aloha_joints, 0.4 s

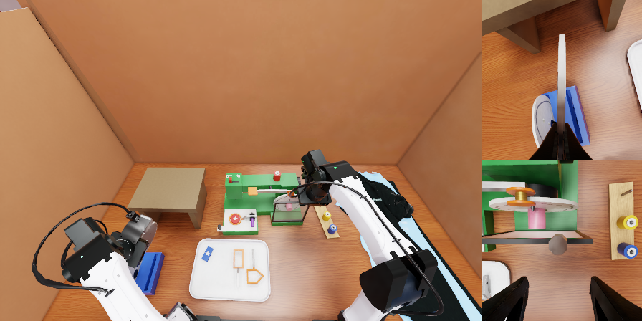R joints 16 100 102 -77 3 13, 359 -162 242, 27 1 -96, 4 -100 0, 49. L joints 52 63 69 -71 19 65, 185 406 257, 50 12 -86, -22 -94 -26, 5. Camera -41 52 863, 70 5 -71, 3 -100 -3
[0.915, 1.099, 1.207, -1.243, 0.324, 1.140, 0.05, 0.279, 1.752, 1.785, -1.347, 0.051, 0.219, 0.54]

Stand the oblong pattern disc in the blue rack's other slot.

[1.000, 1.245, 1.253, -1.355, 0.235, 1.021, 0.00, 0.279, 1.752, 1.785, -1.347, 0.051, 0.219, 0.55]
